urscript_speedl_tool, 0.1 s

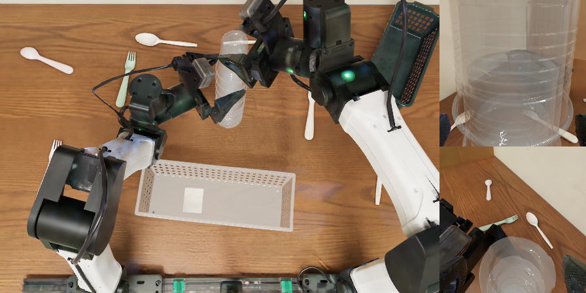R 33 584 397, -78 42 47, 51 -2 86, 72. L 24 692 395, 87 1 49, 49 -1 -87, 92. Camera 904, 1 94 33, 100 -1 0

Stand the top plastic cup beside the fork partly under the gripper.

speedl(in_tool([-0.018, -0.008, 0.016, 0.05, -0.06, 0.05]), a=5) # right
rq_move(57) # right
speedl(in_tool([-0.025, 0.016, 0.016, -0.05, -0.03, -0.05]), a=5) # left
rq_move(0) # left
